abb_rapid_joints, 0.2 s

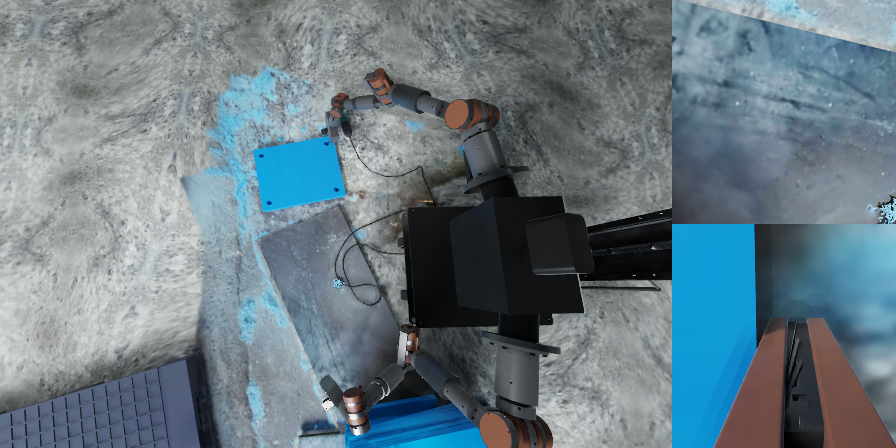R joints -62 42 36 -22 87 40 -36, 452 -777 25, 12 -16 -98, 19 -97 18, 0. L joints -115 -107 75 -120 23 121 -24, 467 440 360, 29 -1 -96, 58 -80 19, 72. Camera 444 62 1497, -1 -21 -98, -100 3 0
T_ROB_R: MoveAbsJ [-62.5,41.9,36.0,-21.7,86.6,40.1,-36.1], vmax, fine, tool0;
T_ROB_R: g_MoveTo 0.0;
T_ROB_L: MoveAbsJ [-114.7,-106.6,75.1,-119.7,22.5,120.7,-24.4], vmax, fine, tool0;
T_ROB_L: g_MoveTo 72.0;

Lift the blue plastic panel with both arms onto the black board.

T_ROB_R: MoveAbsJ [-62.3,42.2,36.9,-21.0,87.9,42.6,-37.9], vmax, fine, tool0;
T_ROB_L: g_MoveTo 71.2;
